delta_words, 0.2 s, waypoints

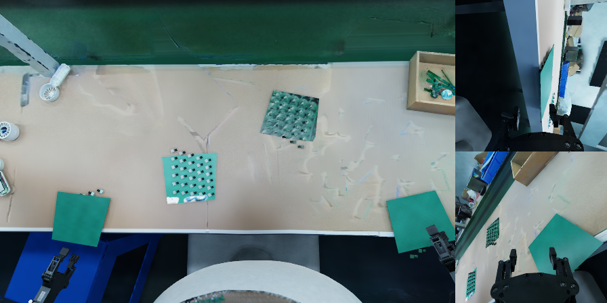R 395 767 -34, -17 44 88, 66 71 -22, 55. L -452 844 -91, 28 37 89, 5 -93 37, 50. Camera 853, -7 98 20, 100 7 0

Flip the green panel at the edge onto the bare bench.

R right 8 down 12 near 36 tipnear 1 cw 9 tipleft 18 close 7 L left 2 up 2 away 3 tipaway 0 close 1
